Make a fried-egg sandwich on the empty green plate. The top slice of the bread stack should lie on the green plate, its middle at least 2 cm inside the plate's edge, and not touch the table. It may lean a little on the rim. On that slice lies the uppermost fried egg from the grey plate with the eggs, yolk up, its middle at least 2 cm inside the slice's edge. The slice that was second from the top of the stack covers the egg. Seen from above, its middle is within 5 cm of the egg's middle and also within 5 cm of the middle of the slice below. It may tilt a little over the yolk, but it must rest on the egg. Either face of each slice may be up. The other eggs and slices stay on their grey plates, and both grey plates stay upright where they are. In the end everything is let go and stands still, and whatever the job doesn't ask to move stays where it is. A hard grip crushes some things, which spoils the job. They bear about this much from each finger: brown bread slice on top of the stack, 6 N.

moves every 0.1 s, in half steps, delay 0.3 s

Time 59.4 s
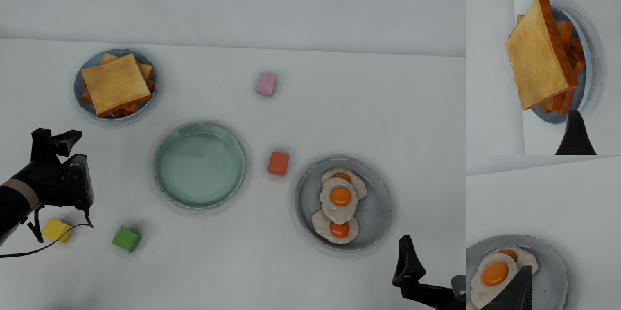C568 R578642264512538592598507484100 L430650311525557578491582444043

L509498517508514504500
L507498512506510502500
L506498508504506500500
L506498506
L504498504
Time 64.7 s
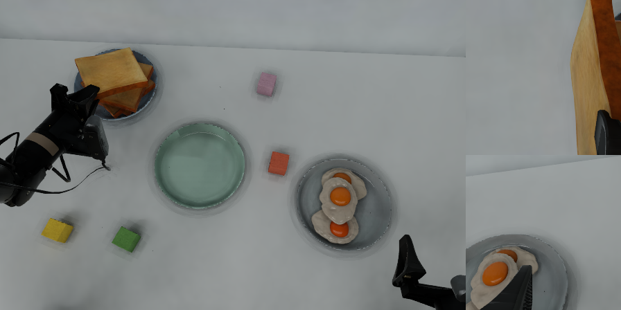C568 R578642264512538592598507484100 L434647338536529589490596473007

L539494484500518502500
L552504473500526504500
L566510462500532504500
L575508451500536502500
L581506447502538502500
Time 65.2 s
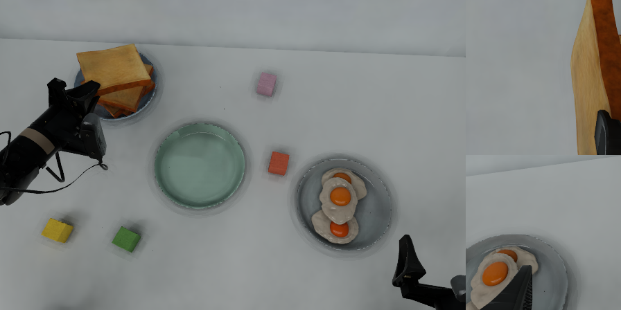C568 R578642264512538592598507484100 L439644335543530585486595473007

L560502462502528500500
L558500458502530500500
L561502450502532498500
L550500459502526498500
L553502453500528498500
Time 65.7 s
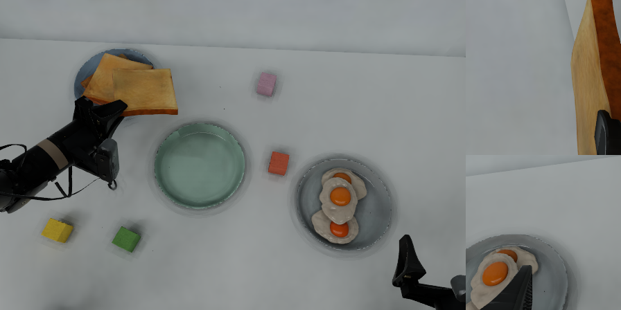C568 R578642264512538592598507484100 L451647327559533574478595476007

L557502444500532498500
L547500455500526498500
L547500449500528496500
L549502443500530496500
L539500454500524496500
